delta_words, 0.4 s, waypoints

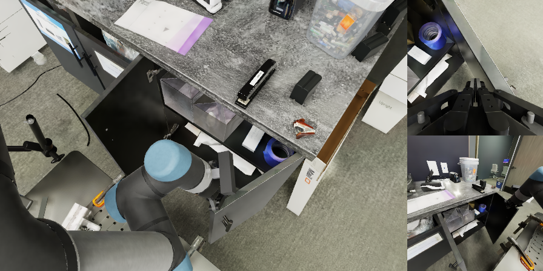R 52 764 208, 43 90 4, 4 3 -100, 1. Camera 713, 0 90 43, 100 0 0

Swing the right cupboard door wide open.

R right 14 down 3 near 25 cw 1 tipleft 1 close 1
